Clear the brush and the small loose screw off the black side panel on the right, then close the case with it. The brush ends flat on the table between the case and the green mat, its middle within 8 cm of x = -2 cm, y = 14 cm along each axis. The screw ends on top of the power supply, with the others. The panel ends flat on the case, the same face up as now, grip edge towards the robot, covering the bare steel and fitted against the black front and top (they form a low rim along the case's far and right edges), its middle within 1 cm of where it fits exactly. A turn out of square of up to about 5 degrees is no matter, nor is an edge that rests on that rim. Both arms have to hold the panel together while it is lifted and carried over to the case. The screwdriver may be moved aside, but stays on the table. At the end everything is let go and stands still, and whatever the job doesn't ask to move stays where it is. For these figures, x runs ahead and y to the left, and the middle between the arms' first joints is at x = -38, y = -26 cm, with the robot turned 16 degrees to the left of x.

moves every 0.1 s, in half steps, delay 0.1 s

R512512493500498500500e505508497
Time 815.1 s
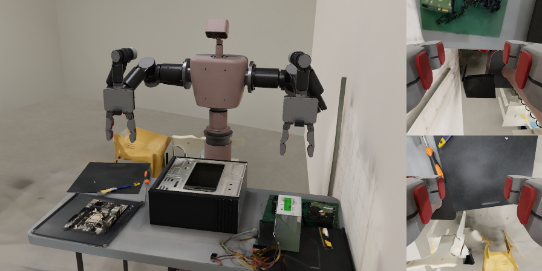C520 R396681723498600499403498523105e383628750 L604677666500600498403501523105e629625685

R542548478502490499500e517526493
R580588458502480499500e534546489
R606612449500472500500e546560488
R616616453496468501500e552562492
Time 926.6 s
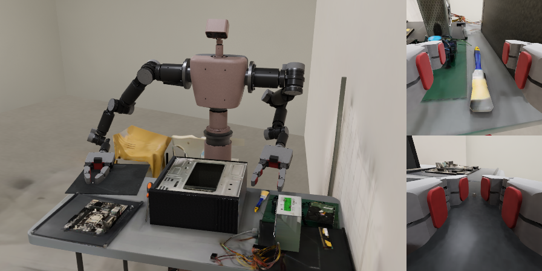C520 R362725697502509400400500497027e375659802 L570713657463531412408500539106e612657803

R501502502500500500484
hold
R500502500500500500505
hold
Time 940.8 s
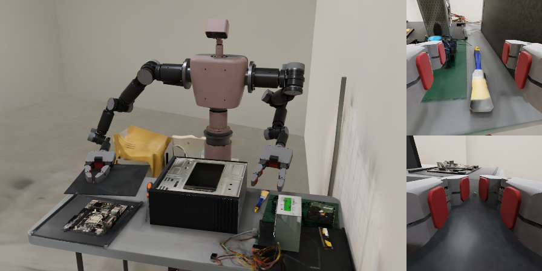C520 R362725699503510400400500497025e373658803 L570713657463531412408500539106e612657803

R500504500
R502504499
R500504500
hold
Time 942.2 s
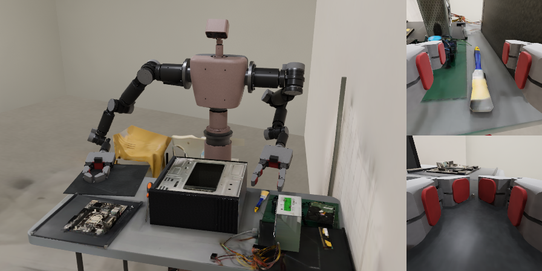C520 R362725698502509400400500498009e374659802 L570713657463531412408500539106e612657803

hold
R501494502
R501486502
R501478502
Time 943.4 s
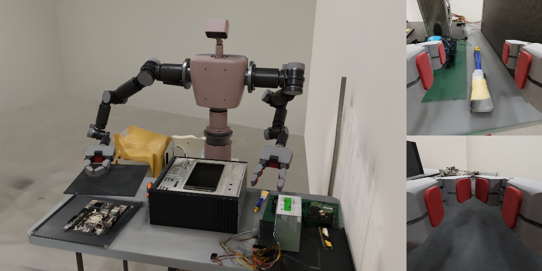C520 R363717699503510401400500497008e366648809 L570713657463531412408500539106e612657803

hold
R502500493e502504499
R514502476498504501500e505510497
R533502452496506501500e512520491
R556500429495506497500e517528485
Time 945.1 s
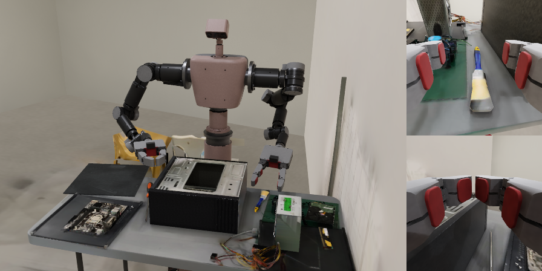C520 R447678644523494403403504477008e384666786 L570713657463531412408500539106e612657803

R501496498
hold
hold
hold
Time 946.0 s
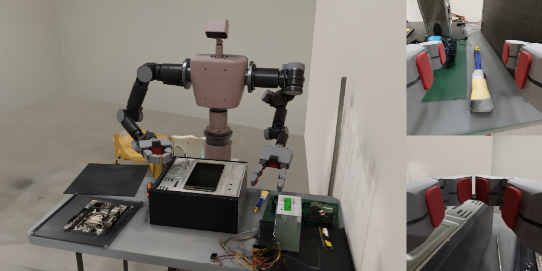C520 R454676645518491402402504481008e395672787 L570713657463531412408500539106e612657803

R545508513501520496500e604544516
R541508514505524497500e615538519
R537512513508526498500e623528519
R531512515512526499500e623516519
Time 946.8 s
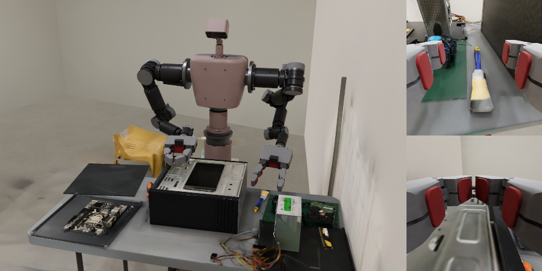C520 R465680650484504401401502516008e438680793 L570713657463531412408500539106e612657803

R505512511515512500500e557484503
R503506505508506498500e533490501
Re511496501
hold
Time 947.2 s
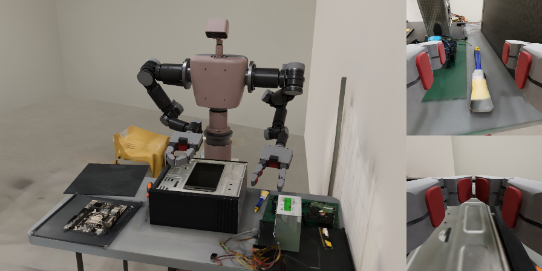C520 R466682652477512403403500523008e449677794 L570713657463531412408500539106e612657803

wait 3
R498512501
R500524500
R500522500
R500514500
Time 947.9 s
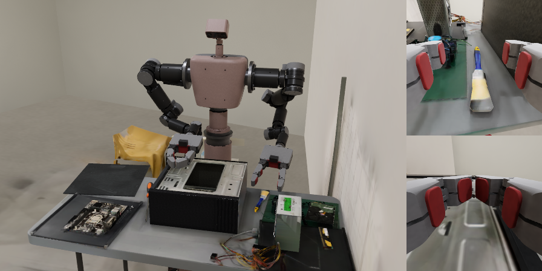C520 R467686652477513403403501523008e449677794 L570713657463531412408500539106e612657803

R500514500
R500508500501500502536
R500500500501500502536
R500488500500500500540
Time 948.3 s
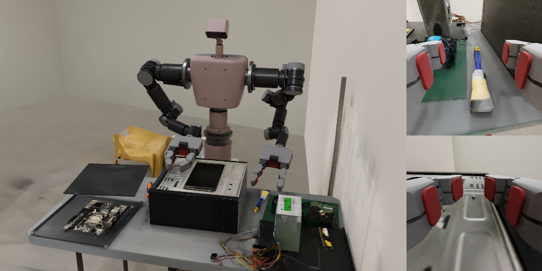C520 R467688652477513403403500523040e448677794 L570713657463531412408500539106e612657803

R500482500500500500540
R500478500499500498540
R500474500499500498525e517494510
R500472500500500500508e519494509
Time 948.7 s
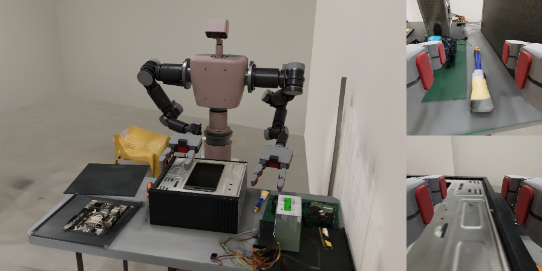C520 R466683652477512403403500523103e449677794 L570713657463531412408500539106e612657803

R500474500
R500474500
R500474500
R500486500
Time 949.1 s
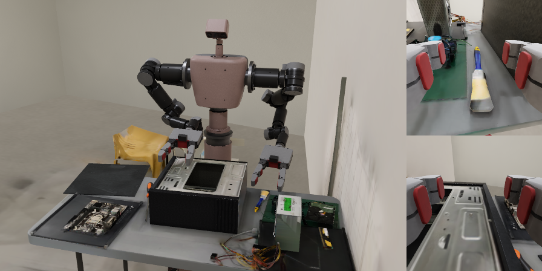C520 R466677652477512404403499524106e452676796 L570713657463531412408500539106e612657803

hold
hold
hold
R498502499e502500499
R491506490499500496500e497500497
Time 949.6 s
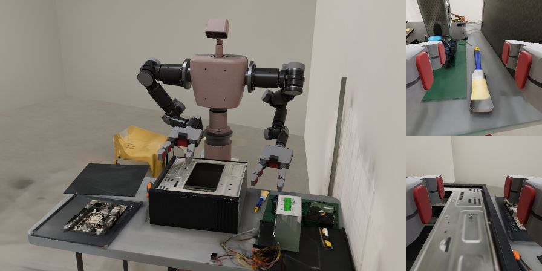C520 R466676652477512403403500523106e452676796 L570713657463531412408500539106e612657803

R480514480497500490500e492502494
R469516471496500486500e485504492
R459520463497500482500e482504488
R447522456496502478500e478504487
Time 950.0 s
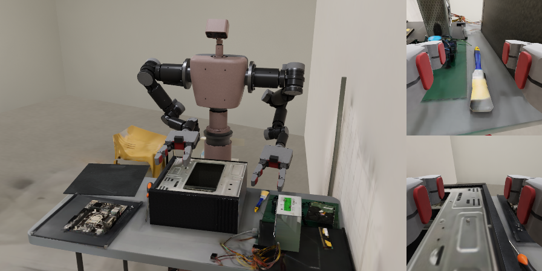C520 R461679647478513403403509523106e450676795 L570713657463531412408500539106e612657803

R433520452493502475500e473506484
R420516449492502471500e469506485
R406514451491502467500e467504486
R394506454491502465500e465504485
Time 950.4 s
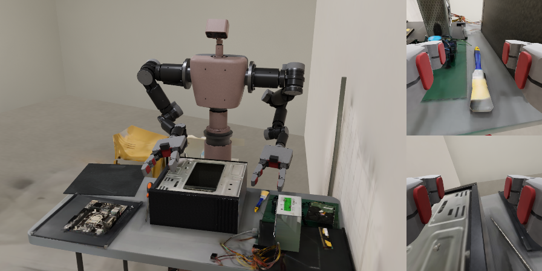C520 R444684635481512403409535522106e444677791 L570713657463531412408500539106e612657803

R381498459490504463500e464502483
R374484463487506460500e466500480
R368474471487506460500e468498480
R362464481487504458500e468496480
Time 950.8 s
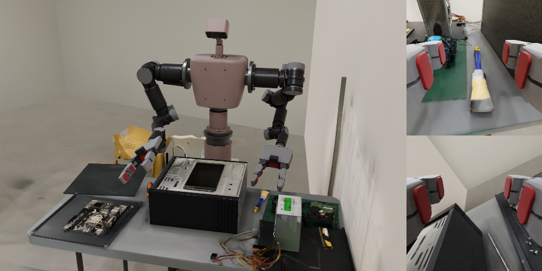C520 R421683627482510402422560520106e437678788 L570713657463531412408500539106e612657803

R361452492484504457500e468496480
R364442503484506457500e472494481
R367434515482506457500e476492480
R376428525482504457500e474490480
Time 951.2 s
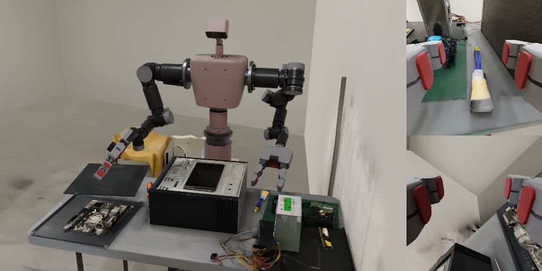C520 R393673627482505402448584513106e430677784 L570713657463531412408500539106e612657803

R383426533483502461500e476490480
R392426539482502463500e478490479
R407428546482502463500e481490482
R420430548485502467500e485490483
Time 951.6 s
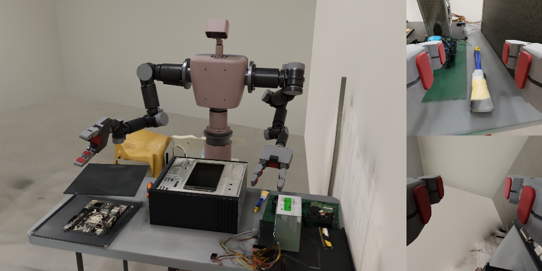C520 R369657634481497402478597502106e425675780 L570713657463531412408500539106e612657803

R430436548486500471500e485490483
R444444546485500475500e488492487
R455452541488500478500e493494488
R466464534491500484500e493494489
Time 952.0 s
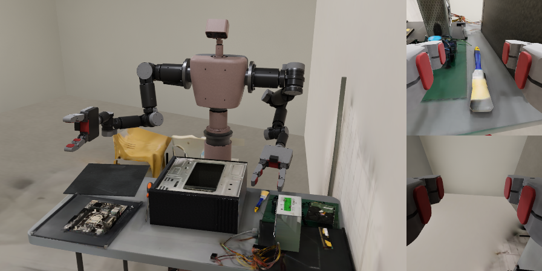C520 R356645644481491402500600491106e423673777 L570713657463531412408500539106e612657803

R476472525493500489500e496496493
R489486513496500493500e499498496
R495494505e500500500
hold
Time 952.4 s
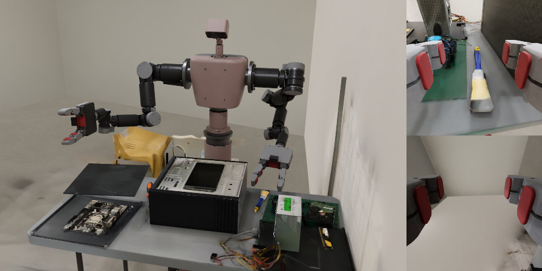C520 R351640649480488403507599487106e421672775 L570713657463531412408500539106e612657803

hold
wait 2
R502512499501496498500e495500503
R508544500506490490500e478504512
R514582507513482478500e460506527
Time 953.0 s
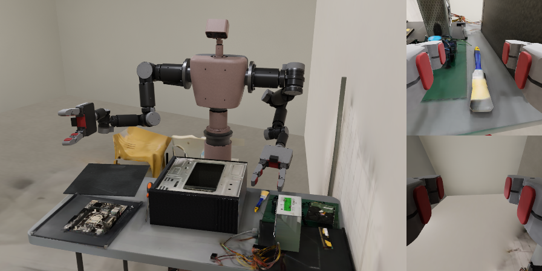C520 R352642649482490402510599488106e419672776 L570713657463531412408500539106e612657803

R520614522520474466500e440504539
R516628543524472456500e426500549
R510632570528472449500e416492556
R505618596531476444500e411482561
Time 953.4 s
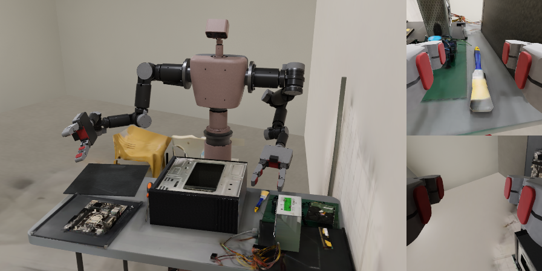C520 R357667655502508400539592508106e406672785 L570713657463531412408500539106e612657803

R498594616532480440500e410472565
R488560627530484440500e411460563
R483526631526490443500e418452559
R482500625525494446500e429448552
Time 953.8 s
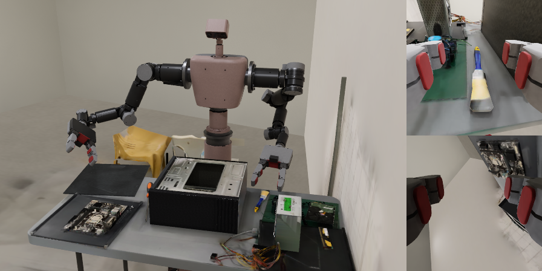C520 R358684681525523406573560534106e388665798 L570713657463531412408500539106e612657803

R484480610521494453500e437444542
R486466589515496463500e451450534
R488468563512500474500e467462525
R493480535508500485500e483478513
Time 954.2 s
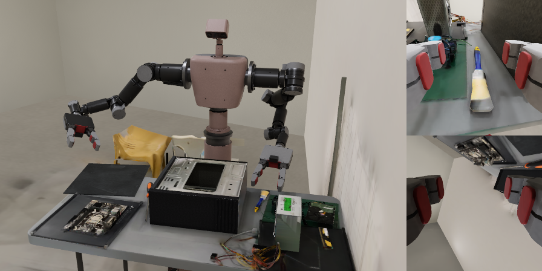C520 R355680703536526411586527543106e376656806 L570713657463531412408500539106e612657803

R497492513503500495500e493490504
hold
hold
hold
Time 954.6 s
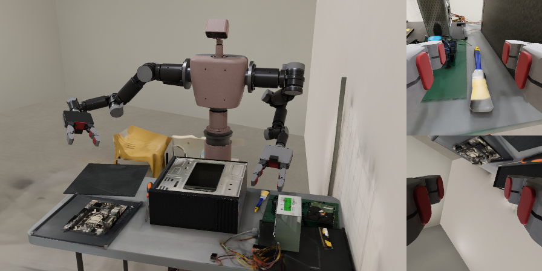C520 R354678706537526411587522543106e374653808 L570713657463531412408500539106e612657803

hold
R497504503501502498500e500500500
R484516510504506493500e501500504
R471530522507512486500e503500510
R460546538509520479500e506504515
R453558550511526472500e510506520
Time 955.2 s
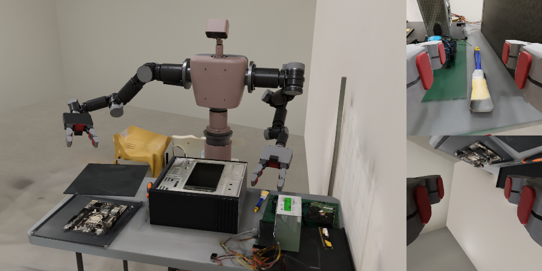C520 R350682710533527410592513538106e375653809 L570713657463531412408500539106e612657803

R448568561512528466500e507502525
R450578576512532461500e507500527
R455586589513536457500e514506529
R463586595512538453500e515504531
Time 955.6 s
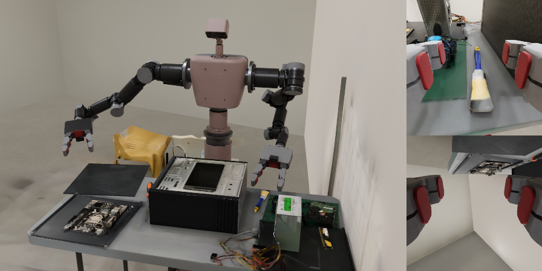C520 R339698724519528406598484515106e377654815 L570713657463531412408500539106e612657803

R475588600512540451500e515504531
R488586603509542450500e517502531
R499576598503542448500e513498534
R506564594498542447500e507490533
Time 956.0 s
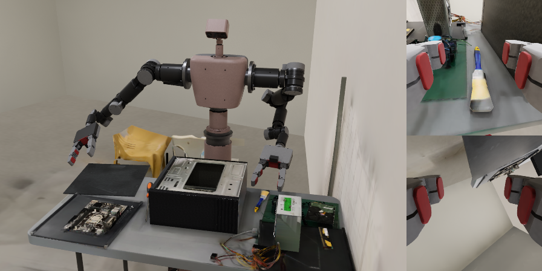C520 R335717746501532405584448484106e380655822 L570713657463531412408500539106e612657803

R519558586498540447500e508492529
R531552577497538449500e503488526
R540542564493536452500e507492527
R536528548490534455500e512494528
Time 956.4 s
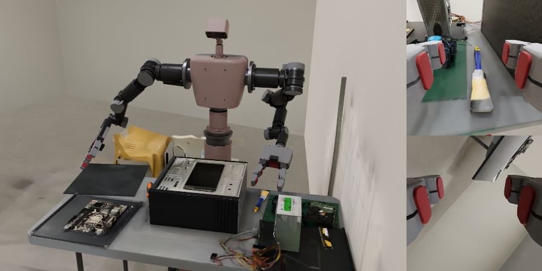C520 R340729763485532406549420465106e383653830 L570713657463531412408500539106e612657803

R538520535489532457500e516496529
R534508526486528462500e513494526
R531500516485524467500e515498525
R525494510486522473500e508492521
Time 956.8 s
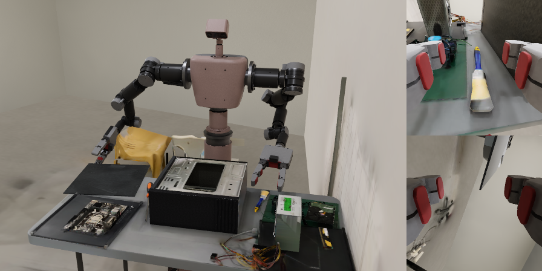C520 R348732770474529408514407467106e385652835 L570713657463531412408500539106e612657803

R521492503487516474500e507492517
R516492500489512480500e506496513
R513494501493510488500e505496509
R506496500496506493500e501496504
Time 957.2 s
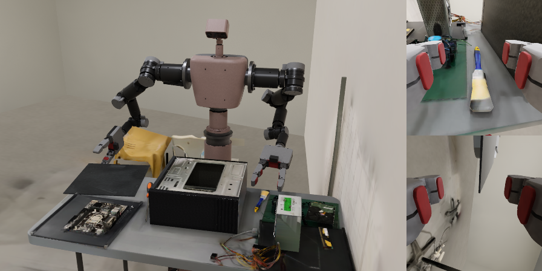C520 R352731771467526409494403475106e386651838 L570713657463531412408500539106e612657803

Re498498501
hold
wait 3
L497494488e498506494
L489482457495498497500e491524475
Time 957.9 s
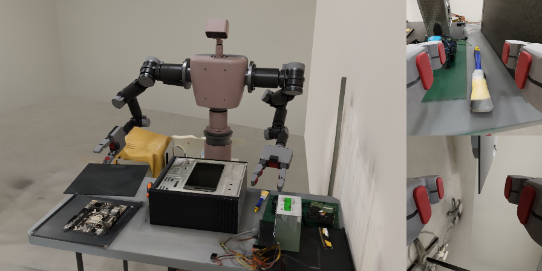C520 R353730771466526409491403476106e387651839 L570713657463532412408500539106e611658802

L483462420490496494500e483544453
L483434389489492497500e477558430
L495402367484486494500e472560412
L512374360480480493500e469556401
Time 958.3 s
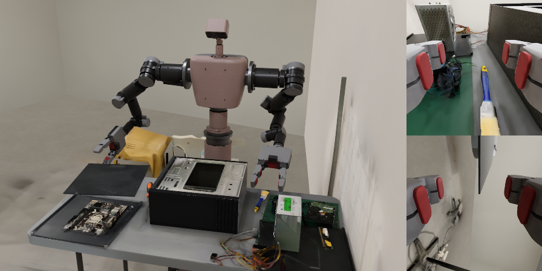C520 R353730771466526409491403476106e387651839 L568703638469527409406506534106e607667791

L528354372476478496500e467544401
L536350395477478500500e468530411
L536370426480480503500e474520426
L524416458486486504500e486510456
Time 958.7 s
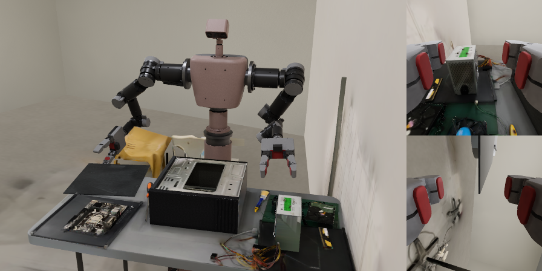C520 R353730771466526409491403476106e387651839 L575671611487511401402511514106e601676772

L508466485496494499500e493504481
L499492498
hold
hold
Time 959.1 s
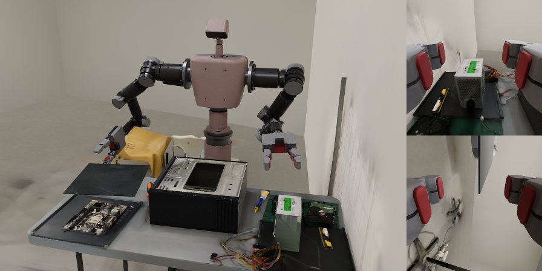C520 R353730771466526409491403476106e387651839 L576667610490509401401512511106e600677767

hold
L490506501501502502500e500500500
L455522502505506505500e497500495
L412538505510510506500e491500488
L373546511510514508500e485500483
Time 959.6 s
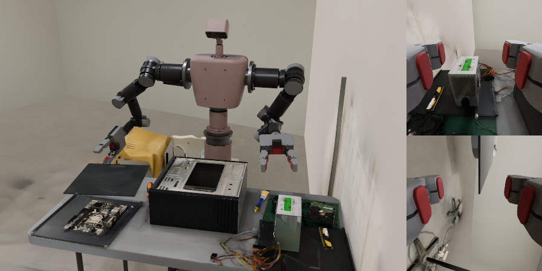C520 R353730771466526409491403476106e387651839 L567672610486513402402509516106e598677766

L341550524511518510500e480500480
L320548538512520507500e477500477
L307538554510522506500e474498472
L303524567505522505500e474496472
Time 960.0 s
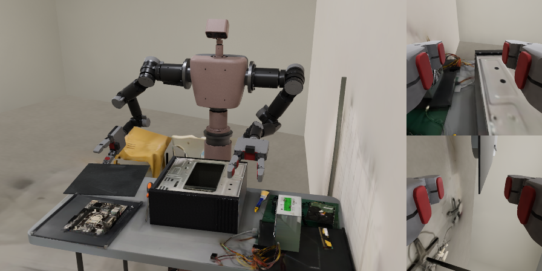C520 R353730771466526409491403476106e387651839 L534682617473519406404501528106e594677762

L312510579503522503500e471494470
L321496589499524502500e472494472
L340486592493522504500e475492476
L363480591490518503500e475492478
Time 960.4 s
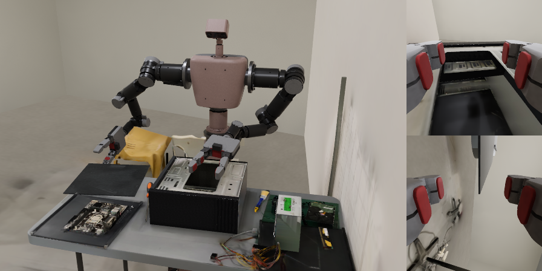C520 R353730771466526409491403476106e387651839 L490683637455518413411498545106e588675756

L386480584490516503500e478492479
L410478574490516503500e483492484
L438482556492512500500e489494489
L467488532496506501500e492496492
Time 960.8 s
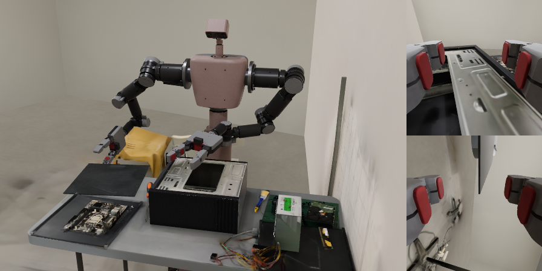C520 R353730771466526409491403476106e387651839 L470680652446512417416500555106e585674752

L487496512e497498497
L497498503
hold
hold
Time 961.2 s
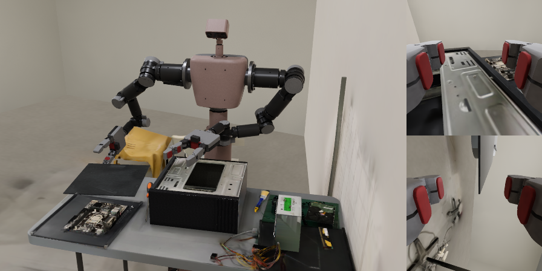C520 R353730771466526409491403476106e387651839 L469679654445512417417501556106e584674751

hold
L495512497e497498488
L485536490e490494470
L481550482e485490459
L488540485e487490466
L494516493e494494485
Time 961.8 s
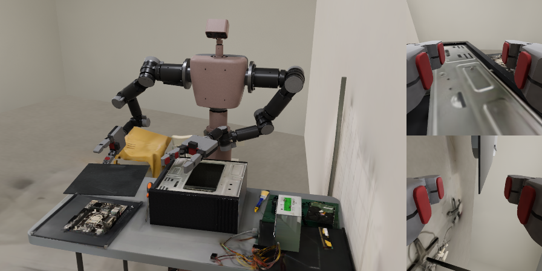C520 R353730771466526409491403476106e387651839 L466687652445512418417500556106e582672746

hold
hold
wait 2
L504500501500500500460
L507500504500500500460
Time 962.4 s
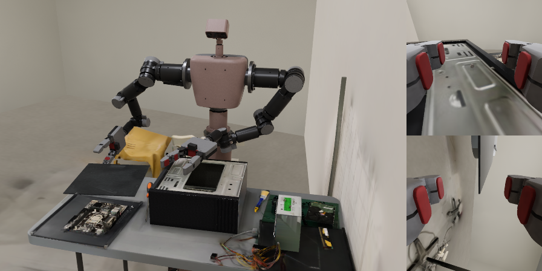C520 R353730771466526409491403476106e387651839 L465687651445511417417500556089e582672744

L507500504500500500460
L507502502500500500465
L502504501
L501506502
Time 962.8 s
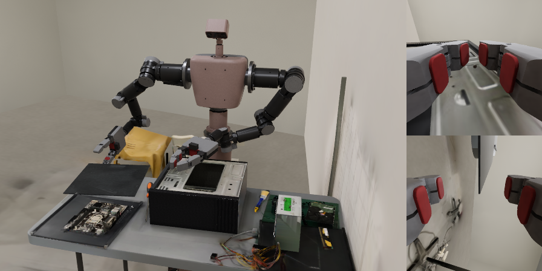C520 R353730771466526409491403476106e387651839 L467687651445511417417500555027e583673745

L500506500
L500506500
L500504500
L500504500
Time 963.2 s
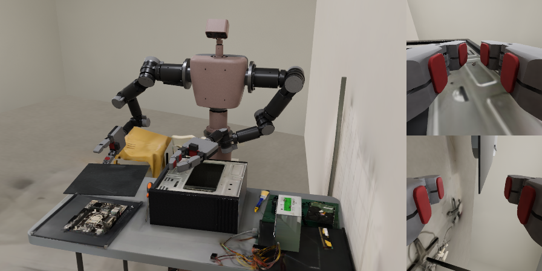C520 R353730771466526409491403476106e387651839 L466688652445511417417500556026e583673745

hold
L500504500
L500506500500500500505
L500504500
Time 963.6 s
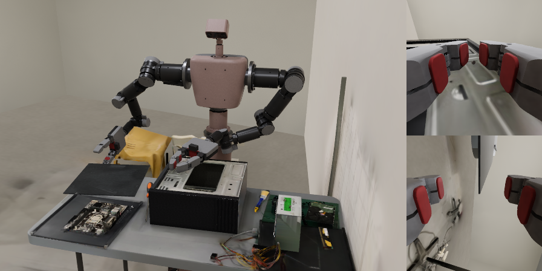C520 R353730771466526409491403476106e387651839 L466689652445511417417499556029e583673745

L500504500
L500506500
L500504500
L500504500
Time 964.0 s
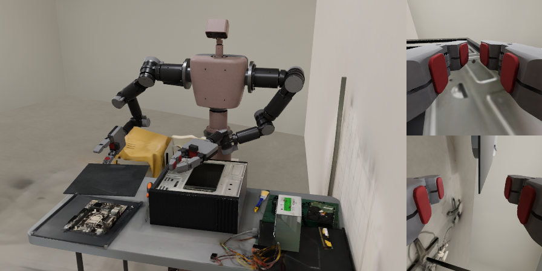C520 R353730771466526409491403476106e387651839 L466689652445511417417500556027e583672744

L500504500
hold
hold
hold
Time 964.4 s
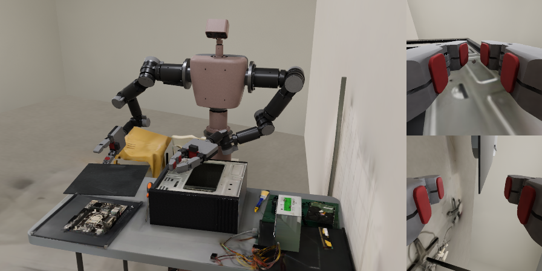C520 R353730771466526409491403476106e387651839 L466689652445510417417500556027e583673744

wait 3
L502488499
L500476500
L503484503
L505494505
L503494505
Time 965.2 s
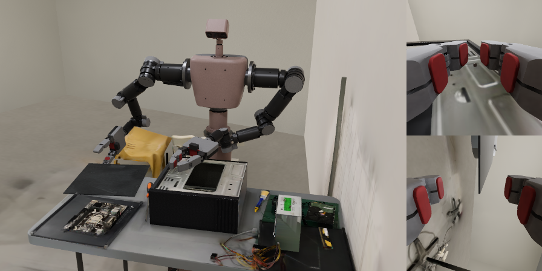C520 R353730771466526409491403476106e387651839 L467687652445511417417500555027e583673746

L503496505
L502496506
L501500502
L500504500
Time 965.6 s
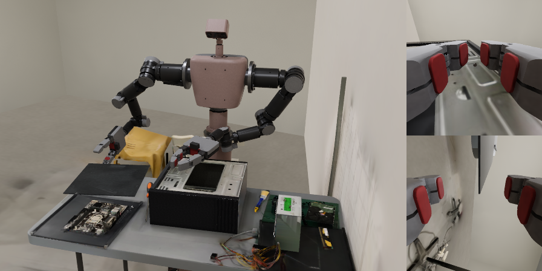C520 R353730771466526409491403476106e387651839 L468687653445511417417500555027e584673747

L500504500
L500504500
L500504500
hold
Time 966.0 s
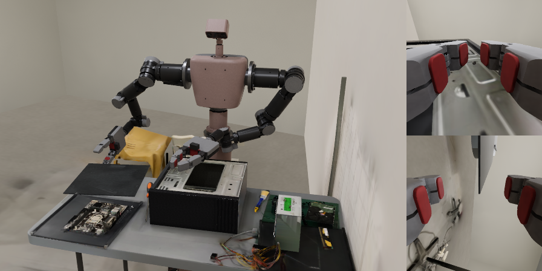C520 R353730771466526409491403476106e387651839 L467688653445511417417499556027e584673747

L500502500
L500504500
L498504501e496498507
L500504500e496498507
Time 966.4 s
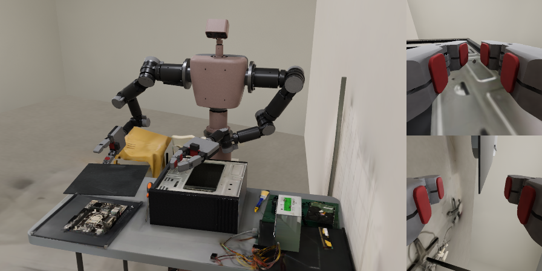C520 R353730771466526409491403476106e387651839 L468689653445511417417500556027e584673746

L502506499
L500504500
hold
hold
